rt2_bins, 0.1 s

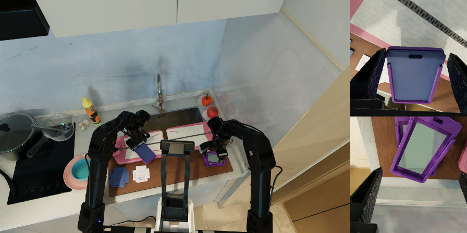R 352 -208 109, 0 0 -100, 97 24 0, 86. L 381 197 93, -1 -1 -100, 70 -71 0, 67. Camera -104 2 1071, 57 1 -82, 4 -100 1

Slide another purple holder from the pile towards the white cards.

0 128 128 128 127 128 127 18 132 132 127 128 128 128 116
